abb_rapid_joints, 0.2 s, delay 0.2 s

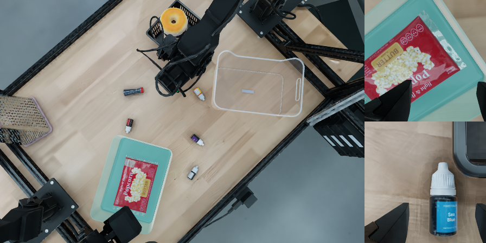R joints 3 110 64 -43 23 85, 60 -133 21, 39 1 -92, 9 -100 3, 42. L joints -46 78 67 -74 0 50, -171 294 173, -7 -5 -100, 11 99 -6, 41. Camera -127 25 699, 6 -6 -100, -68 -73 1
T_ROB_R: MoveAbsJ [2.8,110.4,63.5,-42.6,23.0,85.3], vmax, fine, tool0;
T_ROB_R: g_MoveTo 42.5;
T_ROB_L: MoveAbsJ [-45.8,77.8,67.0,-73.9,0.2,49.9], vmax, fine, tool0;
T_ROB_L: g_MoveTo 41.1;

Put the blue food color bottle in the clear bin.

T_ROB_R: MoveAbsJ [2.3,111.1,62.7,-40.8,23.0,84.8], vmax, fine, tool0;
T_ROB_R: g_MoveTo 0.0;
T_ROB_L: g_MoveTo 41.7;
